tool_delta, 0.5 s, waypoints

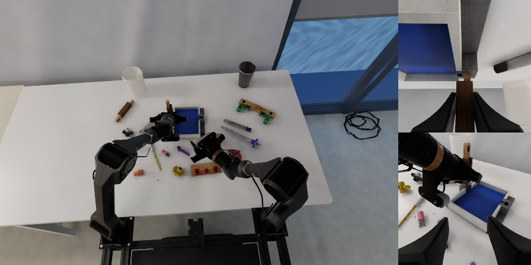R -25 854 443, -57 39 72, 77 -4 63, 51. L -158 904 603, 0 66 75, -100 1 -1, 22. Camera 979, -2 87 49, 100 3 0

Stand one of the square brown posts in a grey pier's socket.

R500500500500500500499 L502502502499498500478
